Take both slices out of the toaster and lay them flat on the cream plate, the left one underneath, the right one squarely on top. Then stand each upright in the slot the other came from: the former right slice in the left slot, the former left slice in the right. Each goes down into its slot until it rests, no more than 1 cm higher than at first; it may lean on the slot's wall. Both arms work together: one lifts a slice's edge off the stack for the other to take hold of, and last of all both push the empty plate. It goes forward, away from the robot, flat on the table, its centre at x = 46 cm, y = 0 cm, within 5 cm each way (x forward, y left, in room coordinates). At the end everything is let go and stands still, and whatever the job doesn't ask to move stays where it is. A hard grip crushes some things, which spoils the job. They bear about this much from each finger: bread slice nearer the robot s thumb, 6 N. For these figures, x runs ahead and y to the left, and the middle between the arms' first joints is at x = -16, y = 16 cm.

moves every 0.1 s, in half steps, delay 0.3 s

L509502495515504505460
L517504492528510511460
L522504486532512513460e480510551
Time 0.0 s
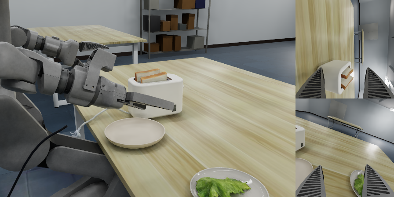C520 R507571426583540539553470421119e383515329 L455566542584537539535407513118e311529462

L525502485532512511460e475512566
L524504487533514514465
L524506487533514514488
L524504487532512511500
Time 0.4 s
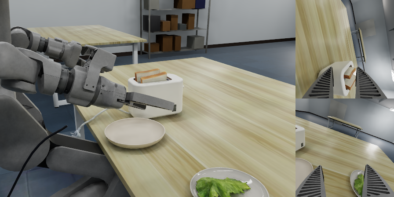C520 R507571426583540539553470421119e383515329 L458567541584536542543410490042e310531466

L525504485532512511500e499518539
L523502489533512514500e501520545
L523502489533512514500
L524504487532512511500
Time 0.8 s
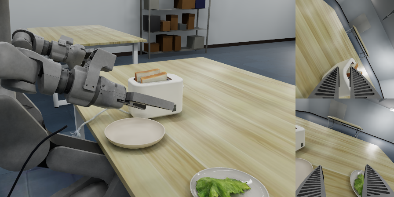C520 R507571426583540539553470421119e383515329 L463569538584534543550420465030e309534474

L523506489532512511500
L525504490533512514500
L526502488533512514500
L525504485533512514500
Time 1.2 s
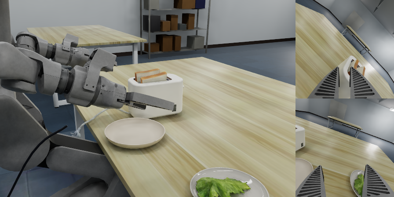C520 R507571426583540539553470421119e383515329 L467570536584531544553437444030e310539482

L524506487533512514500
L524508487533512514500
L524508487533512514500
L523506489533512514500
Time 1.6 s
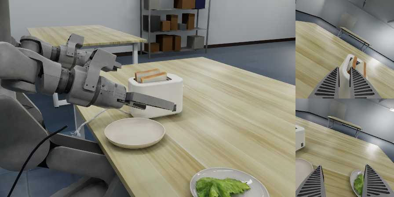C520 R507571426583540539553470421119e383515329 L471570535585529545553455428030e312542489

L523506489533514514500
L521506488530512512500
L518506491526510510500
L514504493521508508500
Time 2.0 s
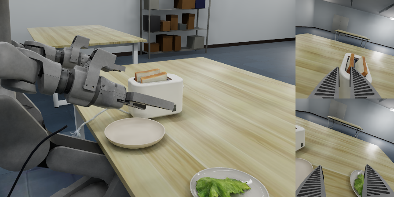C520 R507571426583540539553470421119e383515329 L476571532586526544549483415030e316547498

L509502495512504503500
L506502496511502505500
L508504497513504506500
L510502498514506504500
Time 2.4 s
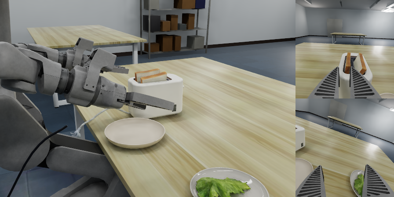C520 R507571426583540539553470421119e383515329 L479572531587525543545497411030e319548505

L509502495515504505500
L510504494514504507500
L505502498507502503500
hold
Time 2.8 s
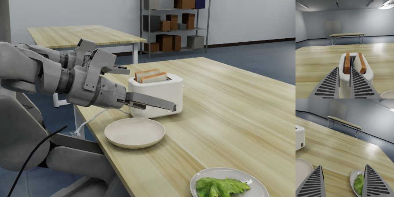C520 R507571426583540539553470421119e383515329 L480572530587524543542508410030e321549507

hold
hold
hold
L522512510500504500500
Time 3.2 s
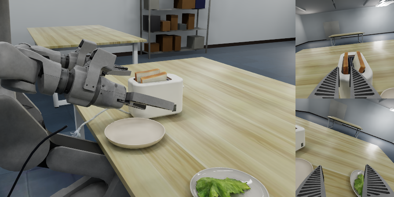C520 R507571426583540539553470421119e383515329 L481573529587524543541511410030e323551509

L541522517498506499500
L533516514
L530508512
L532508513
L530510512
L519506507
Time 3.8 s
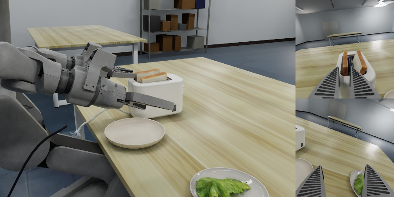C520 R507571426583540539553470421119e383515329 L486576532588524541539511409030e327553511

L515504505
L515506505
L515506505
L512506503
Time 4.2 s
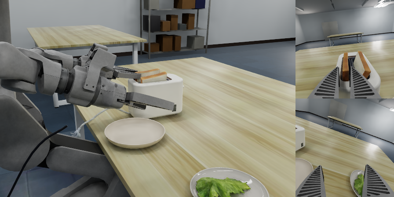C520 R507571426583540539553470421119e383515329 L491577534588523541539511409030e331556512

L510506502
L510506502
L511504501
L511504501
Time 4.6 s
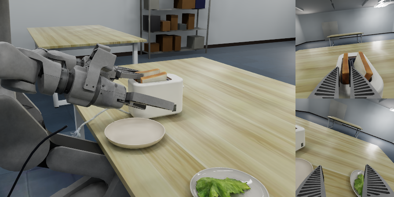C520 R507571426583540539553470421119e383515329 L494578535588523541539511409030e333557512

L507504499
L504504497
L502504496
L502504496
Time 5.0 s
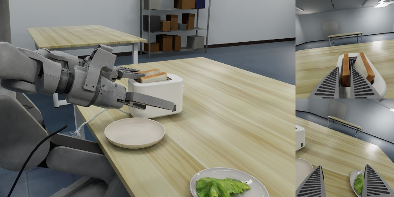C520 R507571426583540539553470421119e383515329 L495578536588523541540511409030e335558513

L502504496
L502504496
hold
hold
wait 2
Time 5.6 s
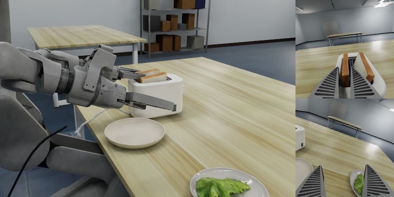C520 R507571426583540539553470421119e383515329 L496578536588523540539510409030e335558513

L500502500498502499483
L500500500500502500483
L498498504500500500493
hold
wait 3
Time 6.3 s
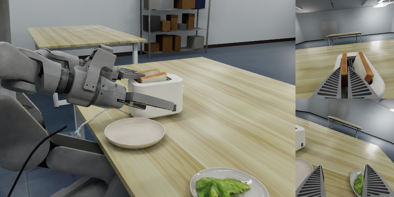C520 R507571426583540539553470421119e383515329 L496579536589524540538510408015e335558513

hold
L500494500
L501488498
L501462498
L501438498
L502414501
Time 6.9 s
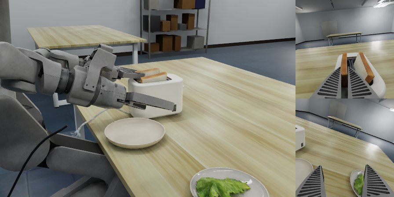C520 R507571426583540539553470421119e383515329 L496578536589524540538510408015e336558513

L501406503
L504412502512504494500
L504424500520508490500
L504440495527512489500
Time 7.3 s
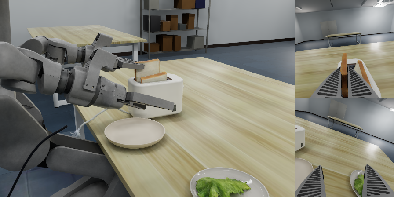C520 R507571426583540539553470421119e383515329 L495566535589525539538510408015e337559514

L504450491530516488500
L504470482529520490500
L504484473528522493500
L507498466527526495500
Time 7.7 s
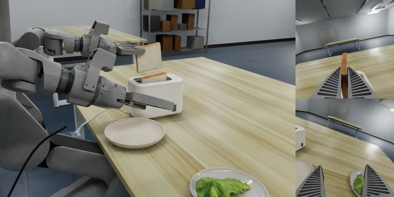C520 R507571426583540539553470421119e383515329 L496549535593511535532522408015e336555522

L510502460526528497500
L508508460527528499500
L508506460527528499500
L508506460525528499500
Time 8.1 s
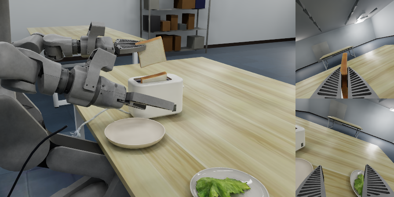C520 R507571426583540539553470421119e383515329 L498547529598501519517538409015e331545532

L508506460526528497500
L507506461526528497500
L509504462526528497500
L510502460528528498500
